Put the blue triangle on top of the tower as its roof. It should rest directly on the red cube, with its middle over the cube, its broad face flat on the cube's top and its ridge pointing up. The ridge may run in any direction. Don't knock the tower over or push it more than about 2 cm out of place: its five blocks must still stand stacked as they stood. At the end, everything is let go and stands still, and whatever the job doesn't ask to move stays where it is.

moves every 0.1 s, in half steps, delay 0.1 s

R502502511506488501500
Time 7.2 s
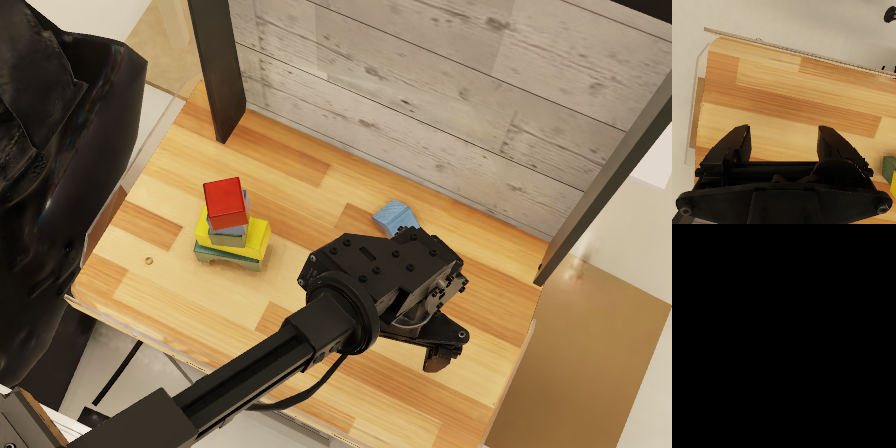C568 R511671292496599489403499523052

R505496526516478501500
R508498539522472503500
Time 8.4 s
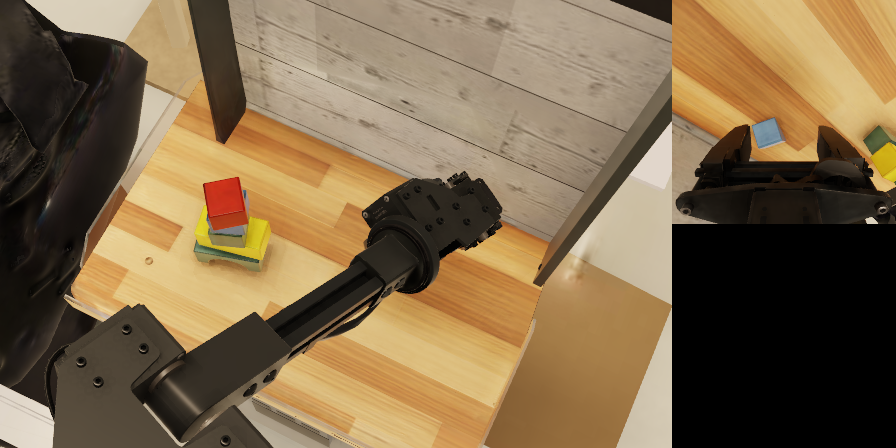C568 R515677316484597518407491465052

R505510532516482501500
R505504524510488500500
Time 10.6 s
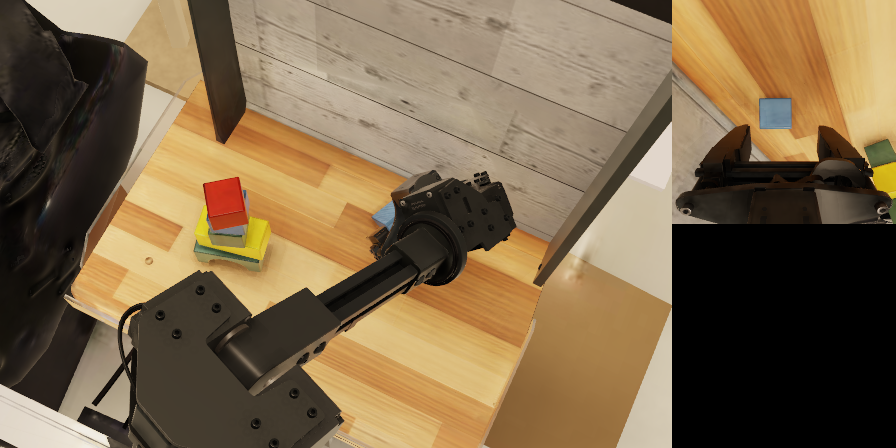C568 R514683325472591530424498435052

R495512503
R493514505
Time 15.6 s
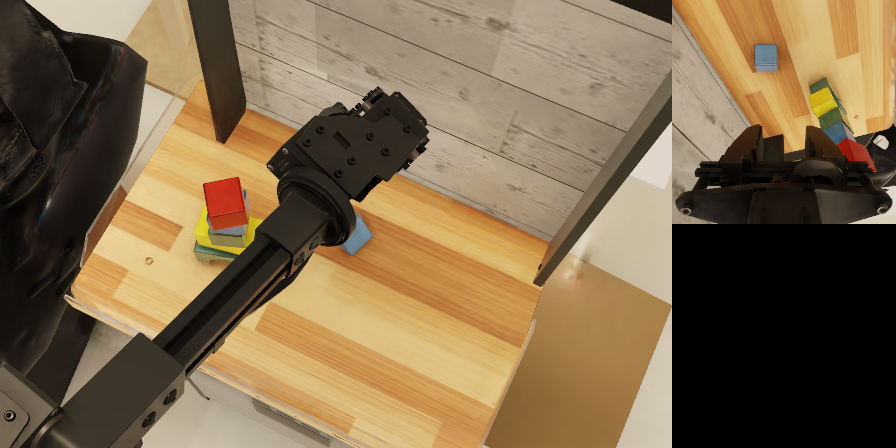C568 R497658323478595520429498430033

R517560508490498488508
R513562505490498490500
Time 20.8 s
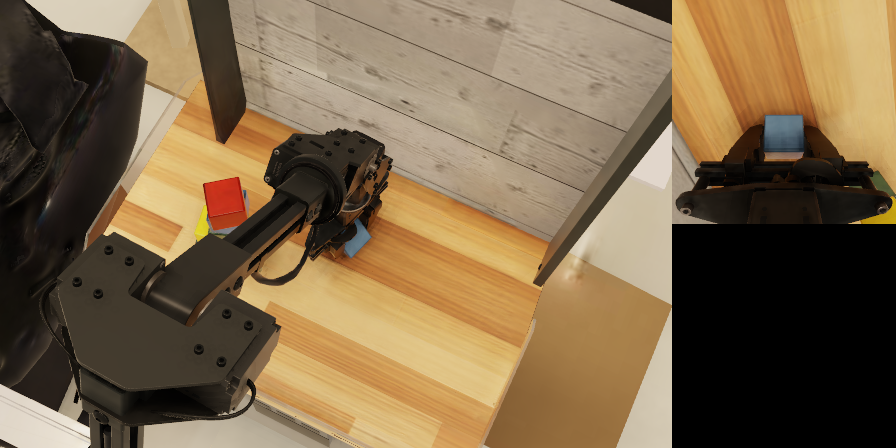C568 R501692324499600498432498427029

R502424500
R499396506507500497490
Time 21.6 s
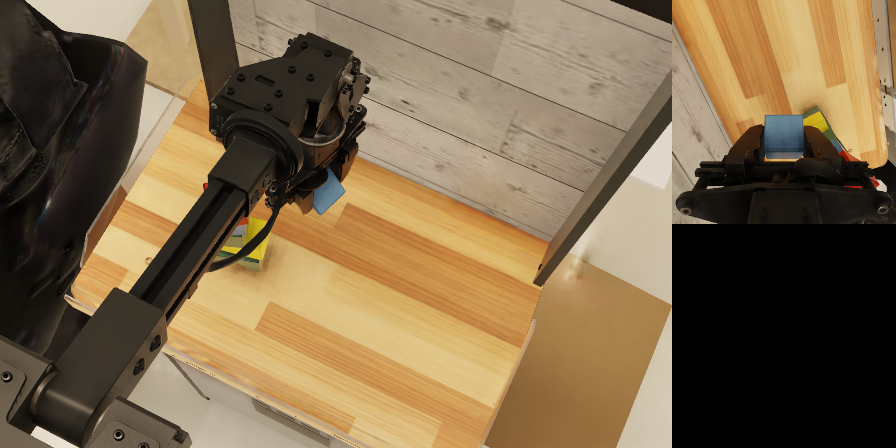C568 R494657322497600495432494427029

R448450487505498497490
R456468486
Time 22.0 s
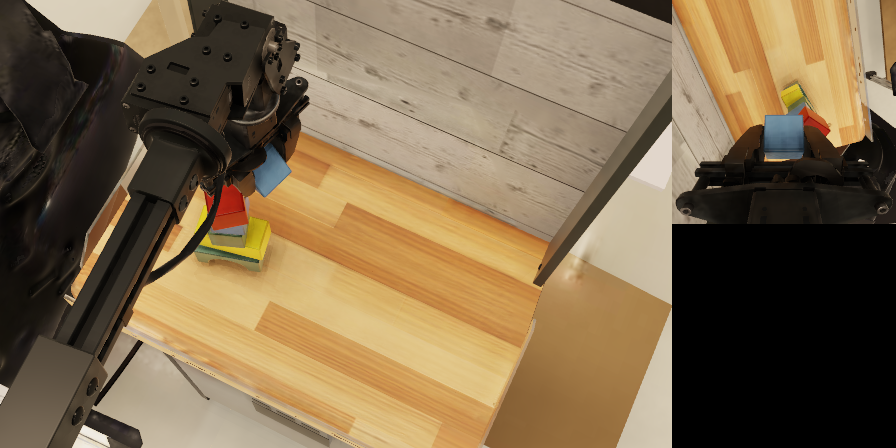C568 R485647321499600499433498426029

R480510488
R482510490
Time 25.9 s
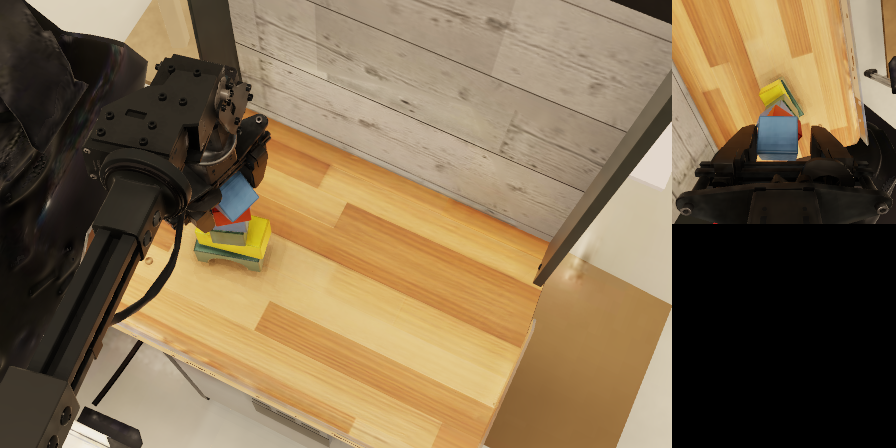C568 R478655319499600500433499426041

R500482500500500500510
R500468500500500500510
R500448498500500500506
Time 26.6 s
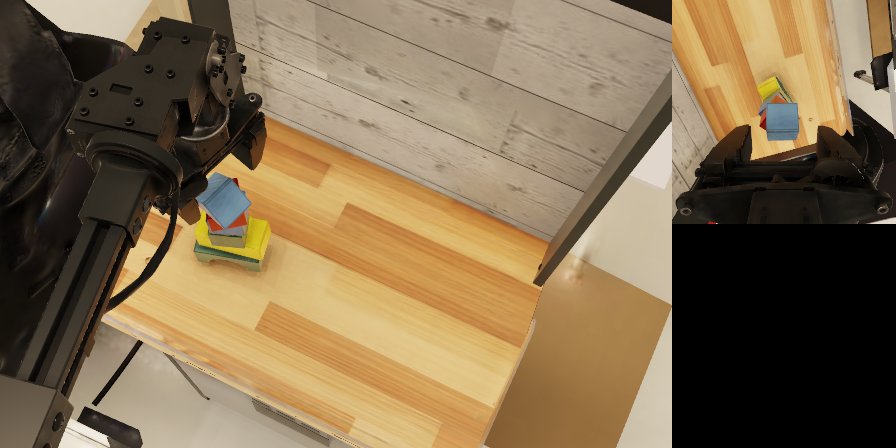C568 R477645317498600496433496426051

R502484500
R502492500
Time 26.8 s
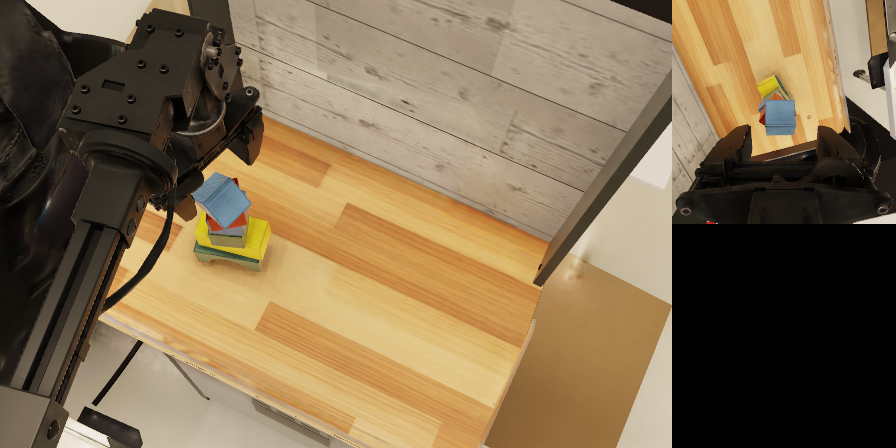C568 R477643317499600497433497426051

R502492498
R502492500
R502492500
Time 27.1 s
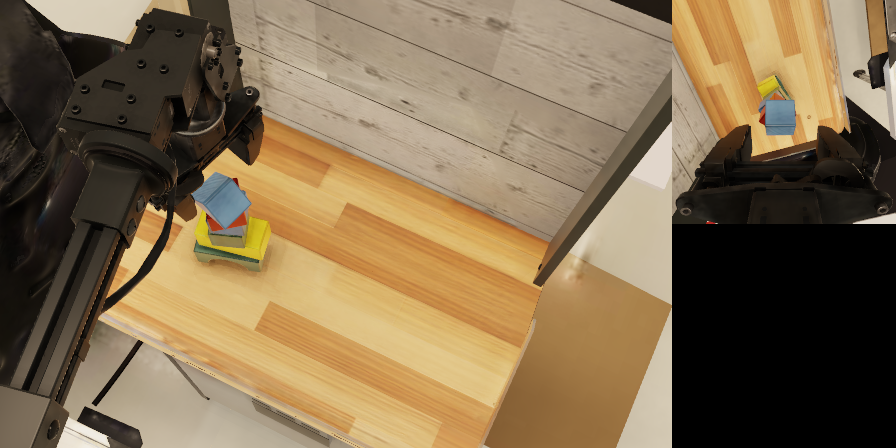C568 R477643317499600497433497426051

R502496500
hold
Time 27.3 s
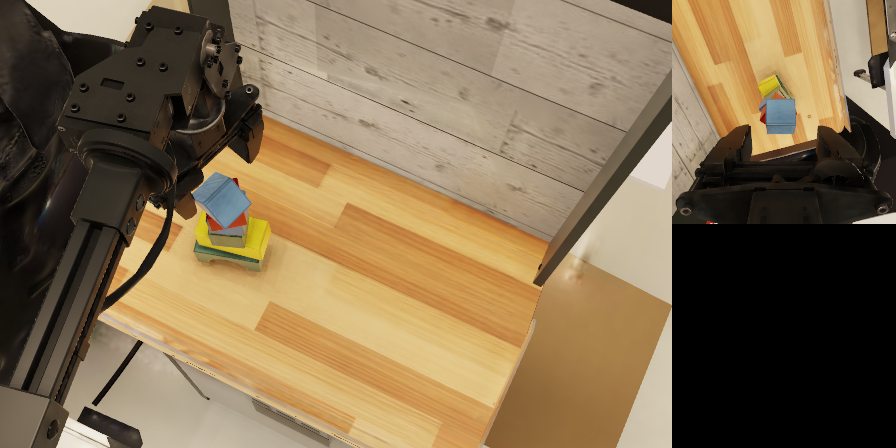C568 R477643317499600497433497426051

hold
hold
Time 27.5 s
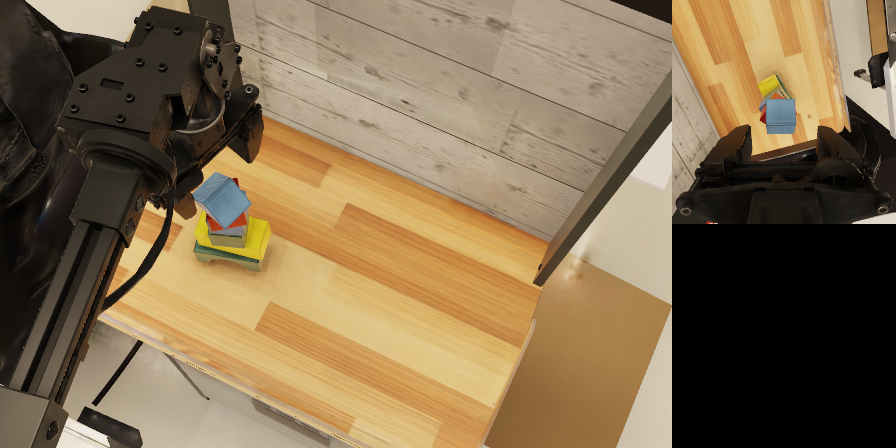C568 R477643317499600497433497426051

hold
hold
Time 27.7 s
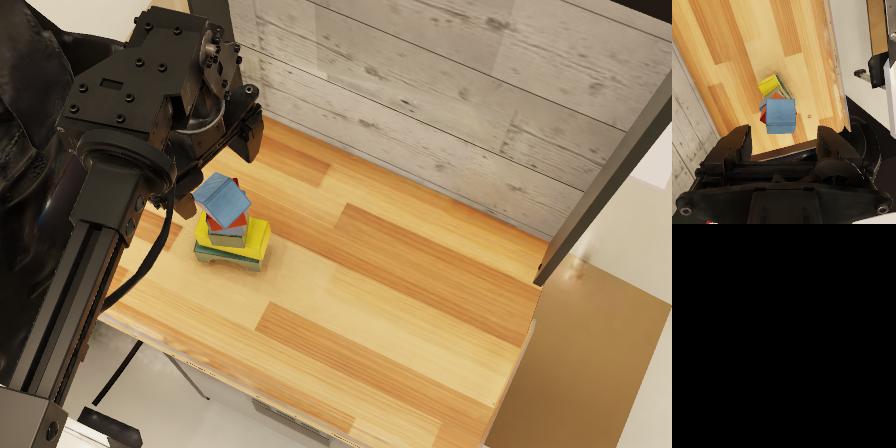C568 R477643317499600497433497426051

hold
hold
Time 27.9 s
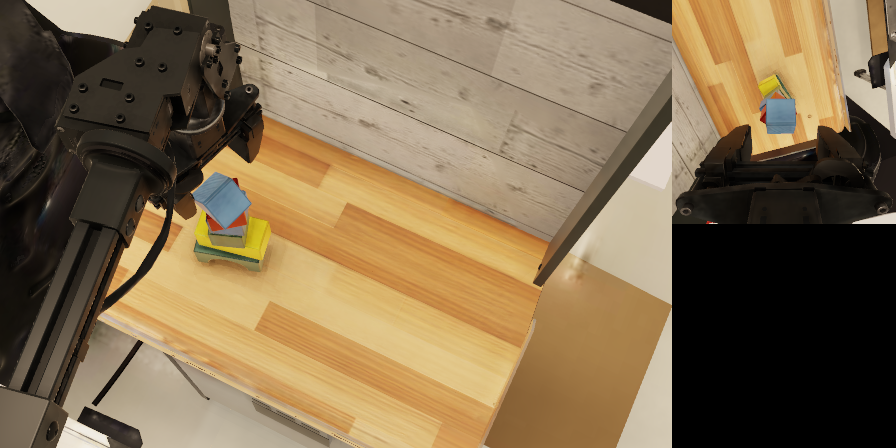C568 R477643317499600497433497426051

hold
hold
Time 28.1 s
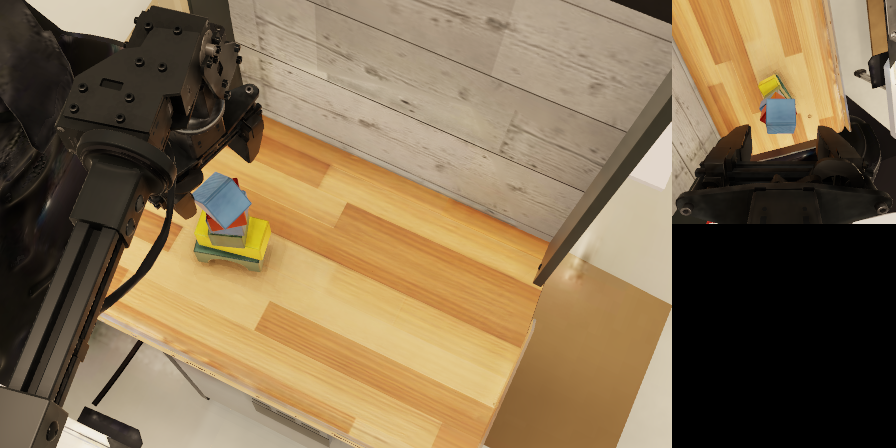C568 R477643317499600497433497426051

hold
hold
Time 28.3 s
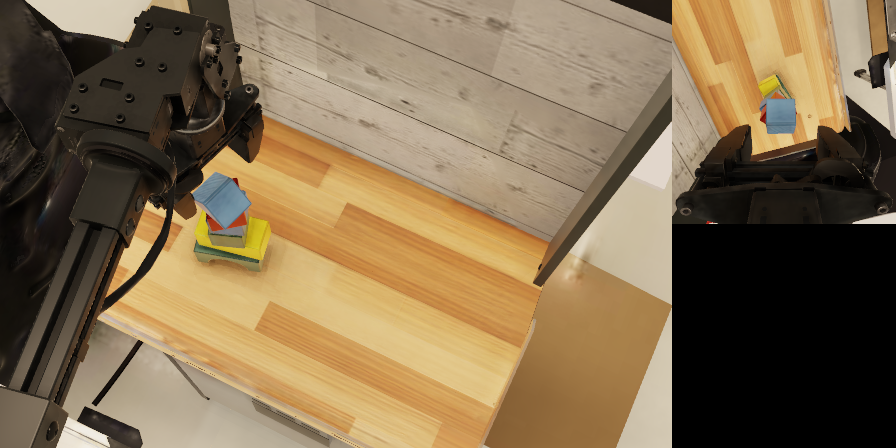C568 R477643317499600497433497426051

hold
hold
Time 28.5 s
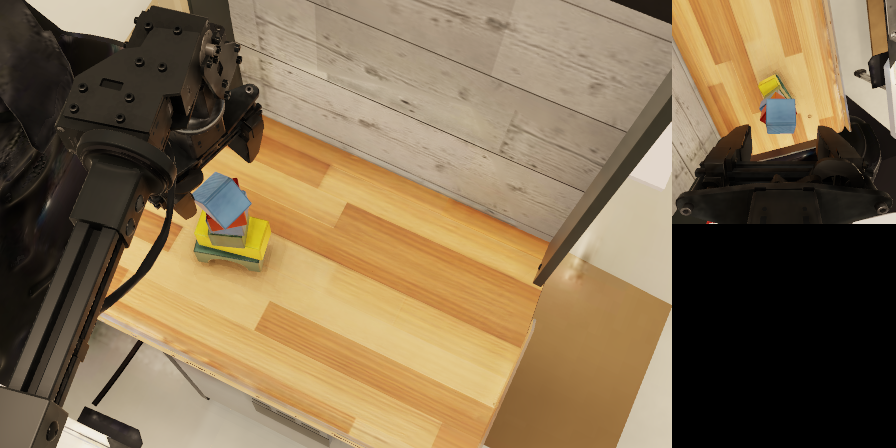C568 R477643317499600497433497426051

done
